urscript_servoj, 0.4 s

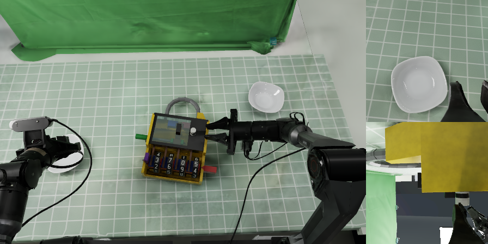R joints 0 113 -52 86 67 39, 333 -86 104, 14 92 -36, -99 15 1, 31. L joints 7 55 -41 0 41 0, 264 326 197, 64 8 -77, 12 -99 0, 26. Camera -1 -1 860, 44 0 -90, 0 -100 0
servoj([-0.0047, 1.9646, -0.9068, 1.4975, 1.1732, 0.6824]) # right
rq_move(177) # right
servoj([0.1216, 0.9533, -0.7239, -0.0077, 0.7228, 0.0049]) # left
rq_move(188) # left

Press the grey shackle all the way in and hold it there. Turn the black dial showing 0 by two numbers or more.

servoj([0.0351, 1.8871, -0.9354, 1.3942, 1.1156, 0.7299]) # right
rq_move(255) # right
servoj([0.0789, 1.1152, -0.8696, -0.0996, 0.7529, 0.0083]) # left
rq_move(255) # left
